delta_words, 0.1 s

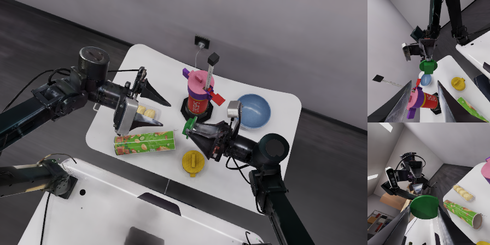R 24 598 171, -92 1 40, 26 78 57, 52. L -52 571 201, 92 27 -27, -38 60 -70, 51. Camera 912, 0 95 30, 100 0 0

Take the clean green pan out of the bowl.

R left 3 up 11 away 2 tipaway 1 cw 2 tipleft 4 close 14 L right 1 up 3 tipaway 0 close 1
